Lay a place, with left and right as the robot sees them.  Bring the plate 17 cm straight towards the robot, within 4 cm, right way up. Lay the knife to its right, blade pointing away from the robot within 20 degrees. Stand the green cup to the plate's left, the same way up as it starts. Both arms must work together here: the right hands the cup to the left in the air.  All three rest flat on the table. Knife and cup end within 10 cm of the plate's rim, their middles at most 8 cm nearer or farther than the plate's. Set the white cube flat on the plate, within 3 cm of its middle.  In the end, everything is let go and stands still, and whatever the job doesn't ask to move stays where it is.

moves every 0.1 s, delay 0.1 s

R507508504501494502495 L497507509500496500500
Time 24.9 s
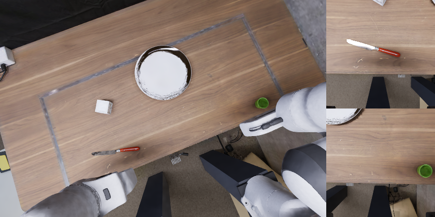C583 R573629263501600500592499540079e618544157 L459630216502600500593498538078e501543110

R513516507502488504495 L494514518500492500500
R520525511502485506495 L492521527500489500500
R520526512502483507500 L492521529500488500500
R519525513502482507500 L492519529500489500500
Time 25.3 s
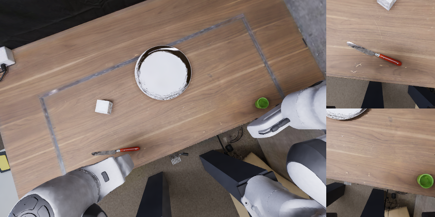C583 R578635266495600502583504556070e620543159 L457636223502600500587498549078e498540120

R520524512503483507500 L492520528500489500500
R519524511503483506500 L492521529499488500500
R520525512503483506500 L492521529500488501500
R520525512502483506500 L492520529500489501500
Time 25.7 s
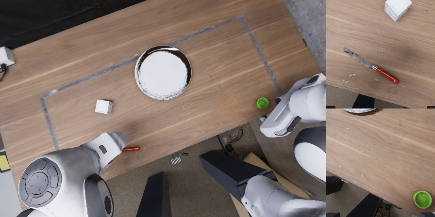C583 R586645270485599503565508575067e622542166 L454645234502600500577499564078e492537137

R520525513502483507500 L491520528500489501500
R519524513502482507500 L491521527499488500500
R519524513503483507500 L491520529500488500500
R519525513502483507500 L492521528500489501500
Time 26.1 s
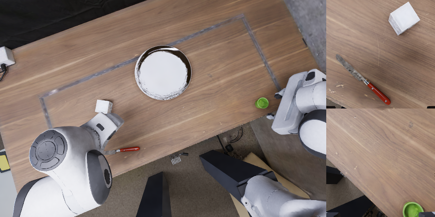C583 R595655275475597501542510590067e624540178 L450653245501600500565499576078e486538152

R520525512502483507500 L492521528500489501500
R520524514502483507500 L491521528499488501500
R520524514503483507500 L490520529500488500500
R520524513503483507500 L491520529500489500500
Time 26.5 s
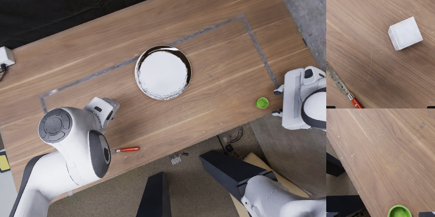C583 R603665279466594496517510598067e621539194 L447662256501600500550499586078e479542166

R520524512502484506500 L492521528500489500500
R512514509501490503500 L495513517499494501500
R512515511502489503500 L495512517500493501500
R514518510503485506500 L494514520500490501500
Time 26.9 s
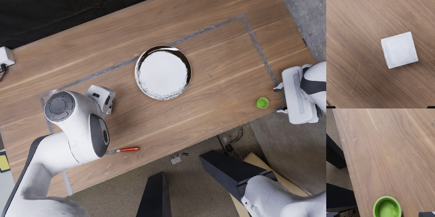C583 R610673283462592492498508600067e605540210 L444669265501600500540500592078e474547176

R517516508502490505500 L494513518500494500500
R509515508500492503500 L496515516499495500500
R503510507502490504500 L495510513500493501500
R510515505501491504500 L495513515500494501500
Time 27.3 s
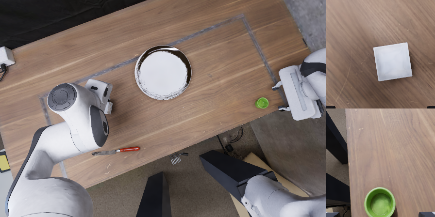C583 R614680286458590487479505598067e590547224 L442674272501600500528500596078e472552183

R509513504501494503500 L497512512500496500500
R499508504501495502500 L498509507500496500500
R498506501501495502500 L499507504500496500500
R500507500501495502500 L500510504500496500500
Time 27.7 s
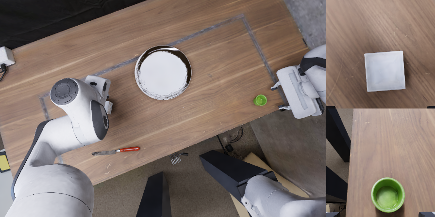C583 R616684286456588484470502595067e588551231 L441678276500600500521500598078e471555188

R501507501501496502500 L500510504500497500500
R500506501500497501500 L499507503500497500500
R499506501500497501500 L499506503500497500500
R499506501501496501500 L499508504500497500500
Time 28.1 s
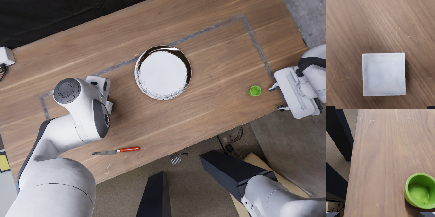C583 R616686286455587482465501594067e588553233 L441681277500600500517500599078e470557190

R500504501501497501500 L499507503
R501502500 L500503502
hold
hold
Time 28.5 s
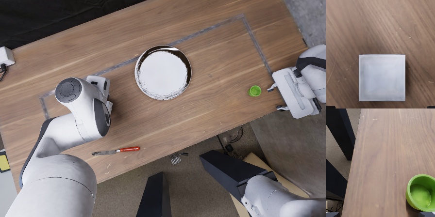C583 R616688286455587481461500592067e588554235 L440683278500600500515500599078e470559191

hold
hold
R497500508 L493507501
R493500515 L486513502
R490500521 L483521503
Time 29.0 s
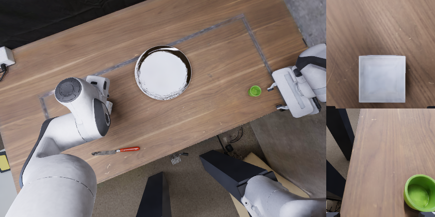C583 R615687288454587481461500592067e587554235 L439684278500600499514501599078e469559192

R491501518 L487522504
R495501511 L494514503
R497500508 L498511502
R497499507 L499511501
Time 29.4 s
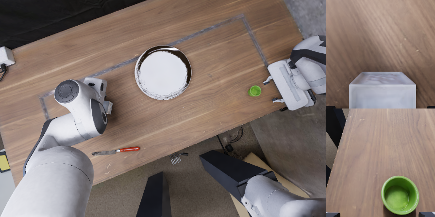C583 R612688294455587481461500592067e586556237 L435691278500600499514501599078e466564196

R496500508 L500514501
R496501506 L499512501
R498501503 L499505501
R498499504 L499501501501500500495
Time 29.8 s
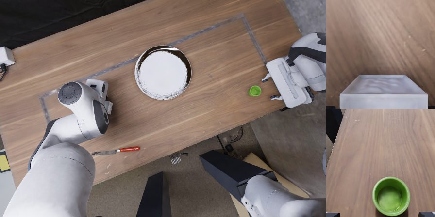C583 R610688297455587481461500592067e586557238 L435696278500600499514501599078e466567198

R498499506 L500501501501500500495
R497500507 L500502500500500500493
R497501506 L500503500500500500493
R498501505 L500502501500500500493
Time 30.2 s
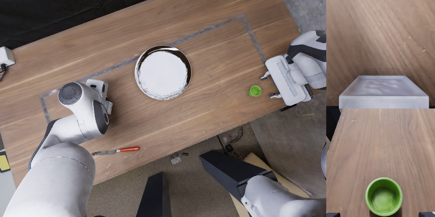C583 R609687299454587481461500592067e585558239 L435696278500600500514500599064e465567198

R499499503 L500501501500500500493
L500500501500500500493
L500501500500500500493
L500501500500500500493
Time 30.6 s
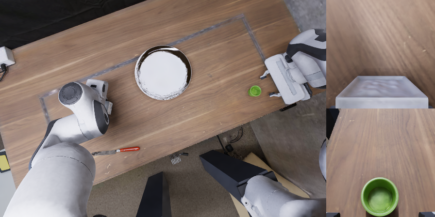C583 R609687300454587481461500592067e585558239 L435697279500600500514500599053e465567198

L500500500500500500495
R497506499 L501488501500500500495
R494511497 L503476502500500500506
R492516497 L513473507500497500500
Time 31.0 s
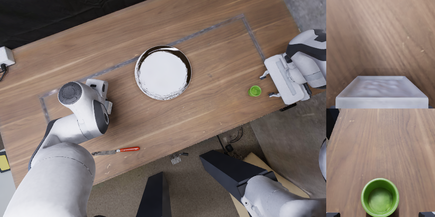C583 R608688299454587481461500592067e585559240 L435694279500600500514500599053e466567198

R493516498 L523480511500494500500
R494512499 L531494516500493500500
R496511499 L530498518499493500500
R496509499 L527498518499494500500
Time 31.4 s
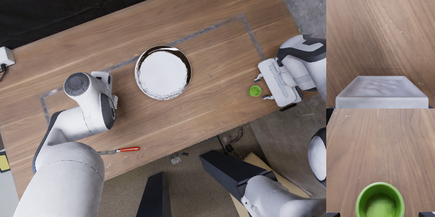C583 R605694298454587480461500592067e583561242 L445688284500600500506500600053e471563197

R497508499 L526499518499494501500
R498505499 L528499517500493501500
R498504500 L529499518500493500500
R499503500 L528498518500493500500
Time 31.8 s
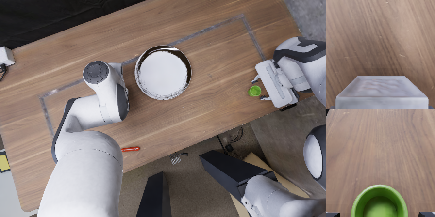C583 R604696298454587481461500592067e582562243 L457687292500600500497500600053e477566200

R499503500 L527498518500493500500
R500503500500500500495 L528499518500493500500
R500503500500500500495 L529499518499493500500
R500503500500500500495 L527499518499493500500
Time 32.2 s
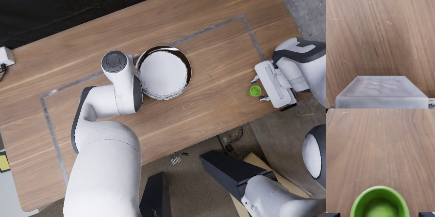C583 R603697297454587480461501592062e582563243 L469687299500600500486500599053e482568203

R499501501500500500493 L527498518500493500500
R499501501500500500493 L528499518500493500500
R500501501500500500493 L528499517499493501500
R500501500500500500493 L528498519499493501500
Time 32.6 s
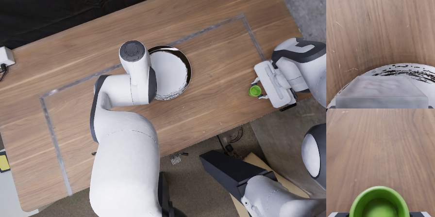C583 R603698297454587480461501592049e582563243 L481687307500600500476500597053e488572207

R500500501500500500495 L527498519500493500500
R500500501500500500493 L527500518500493500500
R500500500500500500495 L524501516500493500500
R500500499500500500495 L516501511500495500500
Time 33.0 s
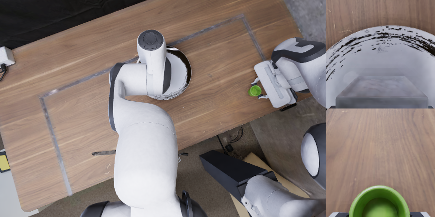C583 R603698298454587480461501592048e582563243 L493686314500600500466500594053e493578210

R500500500500500500506 L509506507
L505511505499498500500
L508513506500497500500
L507507505
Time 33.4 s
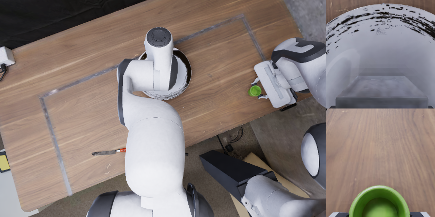C583 R603698298454587480461501592048e582563243 L498690317500600500462500593053e495582212

L502504502
L498505501
L499508501
L500508502
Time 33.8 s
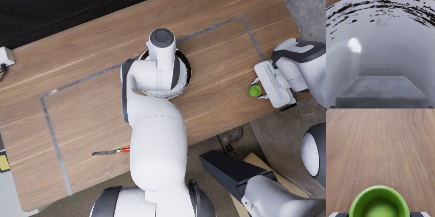C583 R603698298454587480461501592048e582563243 L499693318500600500461500592053e496585213

L501506501
L501506501
L501505501
L500502501
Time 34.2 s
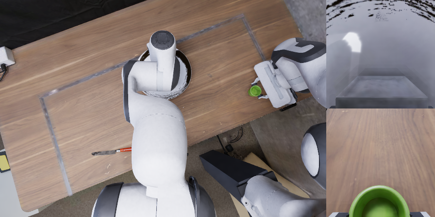C583 R603698298454587480461501592048e582563243 L499695318500600500461500592053e496586214

hold
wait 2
L500500500500500500525
L500500500500500500525
L500500500500500500517
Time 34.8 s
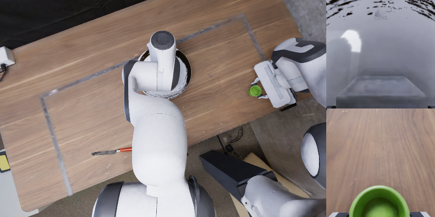C583 R603698298454587480461501592048e582563243 L499696318500600500461500592060e496587214

hold
hold
hold
hold
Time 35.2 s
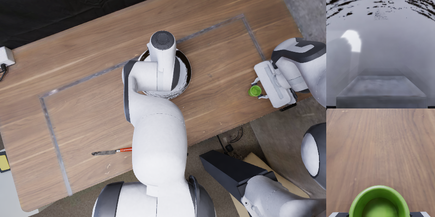C583 R603698298454587480461501592048e582563243 L499696318500600500461500592076e496586214

hold
L499487500
L499474500
L497465492
L495467484499502500500
L491484472499503500500
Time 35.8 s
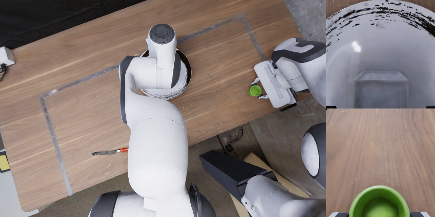C583 R603698298454587480461501592048e582563243 L499685317500600500462500592076e496580211

L488496467500503500500
L488504464501503501500
L489504465501503500500
L489501466500504500500
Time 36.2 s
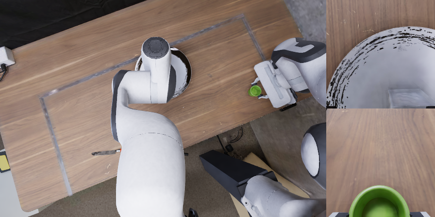C583 R603698298454587480461501592048e582563243 L495683304500600500466500594076e494569204

L487502467500504500500
L488503466500503500500
L489503466500503500500
L489502466500503500500
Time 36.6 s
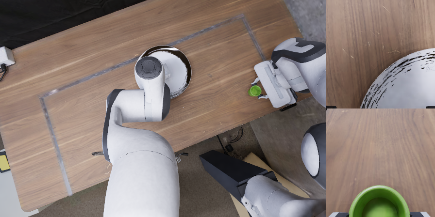C583 R603698298454587480461501592048e582563243 L490684291500600499471501596076e492562198

L488502466501503500500
L488502466501504500500
L488502466500504500500
L488502466500503500500
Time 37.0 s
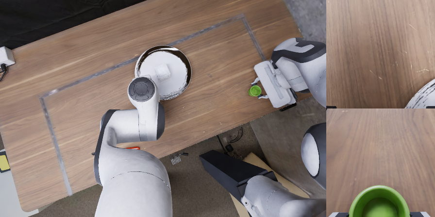C583 R603698298454587480461501592048e582563243 L485685277500600499475501597076e490556191

L488502467500503500500
L489503466501503500500
L489502466501503500500
L488502466500503500500
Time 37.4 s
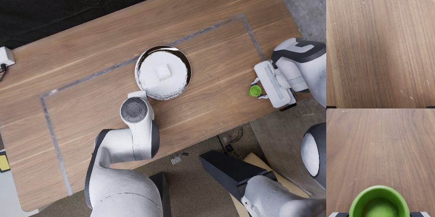C583 R603698298454587480461501592048e582563243 L481686263500600499480500598076e488551185

L488502466500503500500
L488502467500504500500
L488502467501504500500
L493501479
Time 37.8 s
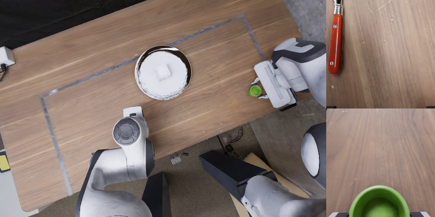C583 R603698298454587480461501592048e582563243 L476687250500600499485501599076e486548180

L493500483
L495501484500502500500
L493502479
L494501486
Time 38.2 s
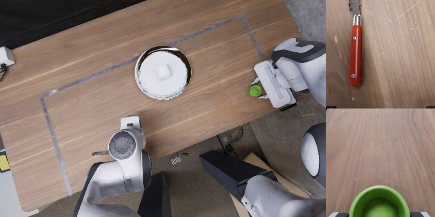C583 R603698298454587480461501592048e582563243 L474688242500600500487500599076e485546176

L496500490500501500500
L496500492
L496500489
L496500491
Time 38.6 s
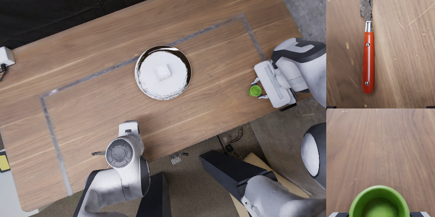C583 R603698298454587480461501592048e582563243 L472688237500600500489500599076e485545174

L497500493500501500500
L496500493
L496500492
L497500493
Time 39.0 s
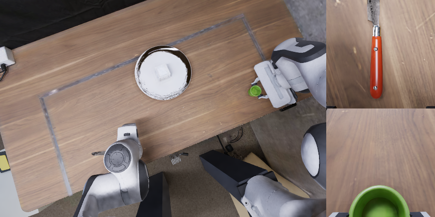C583 R603698298454587480461501592048e582563243 L471688234500600500489500599076e484544173

L499500497
hold
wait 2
L492506499500501500495
L485511498500501500495
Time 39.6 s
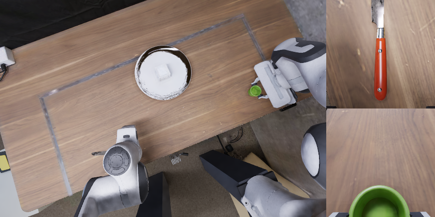C583 R603698298454587480461501592048e582563243 L471689233500600500490500599076e484544173

L479517498500500500493
L480517499500500500493
L489511500500500500493
L491509500500500500493
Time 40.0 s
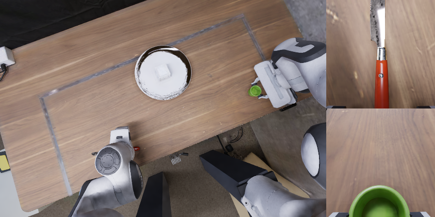C583 R603698298454587480461501592048e582563243 L463694232500600500490500600058e481547179

L492509500500500500493
L490511499500500500493
L493509500
L499506501500500499493
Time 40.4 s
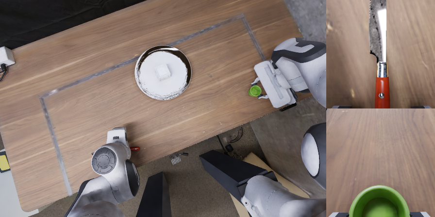C583 R603698298454587480461501592048e582563243 L459698232499600499490501600050e478550182

L500507501500500499493
L500509500
L499509500500500500505
L501506501
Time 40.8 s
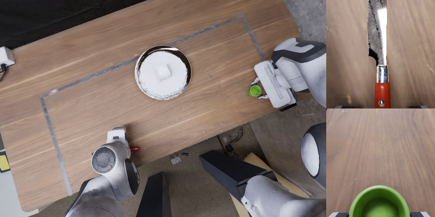C583 R603698298454587480461501592048e582563243 L459701232500600499491501600044e477552184

L500504501501500500495
L500503501501500500493
L500503500500500500495
L500502500500500500493
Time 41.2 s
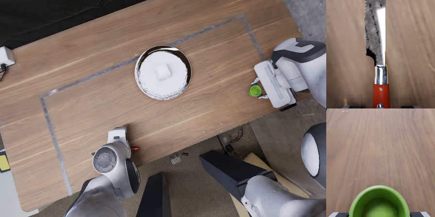C583 R603698298454587480461501592048e582563243 L459702232500600500491500600033e476553186

L500501501500500500493
L500501500500500500495
L500501500500500500493
L500501500500500500493
